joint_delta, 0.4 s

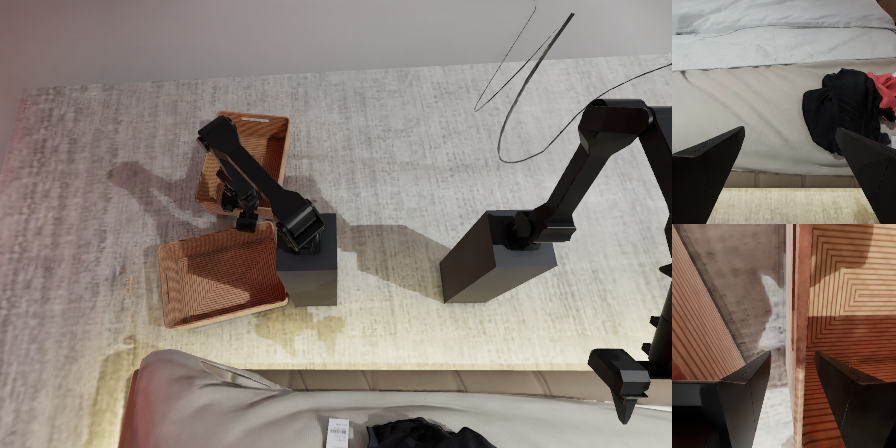R joints -138 176 72 22 2 -41, -241 -457 107, -14 -7 -99, -98 13 13, 39. L joints -1 70 75 -45 1 0, 352 241 754, 77 -3 -64, -3 -100 1, 86. Camera 299 -188 1341, -36 1 -93, 2 100 0

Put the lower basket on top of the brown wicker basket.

R498512496530499500499
